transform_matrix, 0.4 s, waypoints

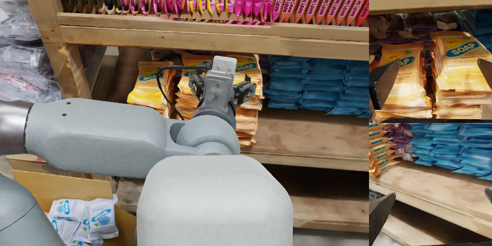R 303 -440 114, 88 40 -26, 41 -91 -2, 101. L 444 -65 261, 92 -19 -34, -21 -98 -1, 87. Camera -140 33 800, 64 -1 -77, -2 -100 0
right matrix: 0.243 0.409 0.879 0.303 0.087 -0.912 0.400 -0.440 0.966 -0.021 -0.258 0.114; gripper: 0.101
left matrix: 0.328 -0.210 0.921 0.444 -0.080 -0.978 -0.194 -0.065 0.941 -0.010 -0.337 0.261; gripper: 0.087

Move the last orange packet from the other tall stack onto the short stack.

left matrix: 0.331 -0.214 0.919 0.447 -0.077 -0.977 -0.199 -0.109 0.941 -0.005 -0.340 0.257; gripper: 0.088
